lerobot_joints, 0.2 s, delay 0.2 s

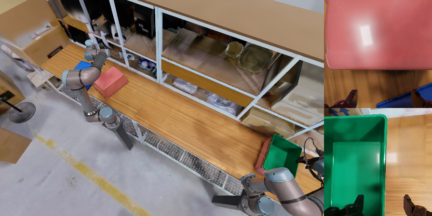R joints 47 -97 112 -104 -85 141, 411 -871 220, 3 8 -100, -5 -99 -9, 68. L joints 124 -75 93 -107 -90 -43, 405 1134 194, -1 0 -100, -98 21 0, 88. Camera -303 -58 1479, 41 25 -88, 51 -86 0
{"right_j1.pos": 46.9, "right_j2.pos": -97.3, "right_j3.pos": 112.3, "right_j4.pos": -103.6, "right_j5.pos": -84.9, "right_j6.pos": 140.6, "right_grip.pos": 78, "left_j1.pos": 124.0, "left_j2.pos": -75.5, "left_j3.pos": 92.9, "left_j4.pos": -106.7, "left_j5.pos": -90.1, "left_j6.pos": -43.1, "left_grip.pos": 100}

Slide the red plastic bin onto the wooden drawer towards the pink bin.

{"right_j1.pos": 47.1, "right_j2.pos": -98.2, "right_j3.pos": 109.2, "right_j4.pos": -100.0, "right_j5.pos": -85.3, "right_j6.pos": 140.8, "right_grip.pos": 79, "left_j1.pos": 124.0, "left_j2.pos": -75.5, "left_j3.pos": 92.9, "left_j4.pos": -106.7, "left_j5.pos": -90.1, "left_j6.pos": -43.1, "left_grip.pos": 100}
